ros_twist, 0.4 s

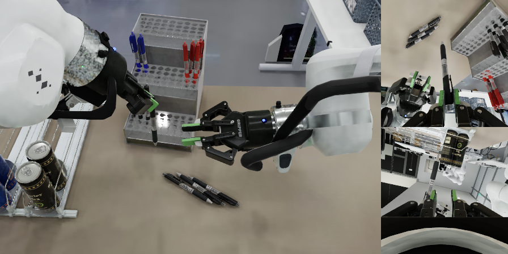R 423 -2 204, -1 99 -13, -97 -4 -24, 24. L 454 73 265, 28 -50 -82, 87 49 0, 16. Camera 8 5 719, 65 -2 -76, 0 -100 2

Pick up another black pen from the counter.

right_twist: {linear: {x: -0.045, y: -0.064, z: -0.071}, angular: {x: -0.96, y: -1.58, z: 0.60}}
right_gripper: {position: 0.003}
left_twist: {linear: {x: 0.179, y: 0.131, z: -0.096}, angular: {x: -0.03, y: -0.01, z: 0.25}}
left_gripper: {position: 0.000}
